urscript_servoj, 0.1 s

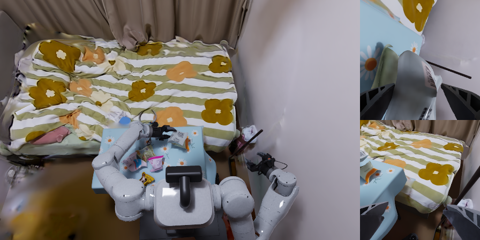R joints -131 -75 151 -121 10 29 72, 250 -413 241, 75 31 -58, 37 -93 -2, 79. L joints 43 -52 -16 -62 -132 50 -4, 460 37 111, 12 -88 -46, 20 -44 88, 61. Camera -113 29 1383, 47 -3 -88, -3 -100 2
servoj([-2.2873, -1.3103, 2.6396, -2.1185, 0.1825, 0.4987, 1.2514]) # right
rq_move(0) # right
servoj([0.7477, -0.9104, -0.2856, -1.0750, -2.2985, 0.8799, -0.0778]) # left
rq_move(56) # left

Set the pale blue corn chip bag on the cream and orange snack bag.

servoj([0.7044, -0.9234, -0.1873, -1.0358, -2.3001, 0.8623, -0.1441]) # left
rq_move(66) # left
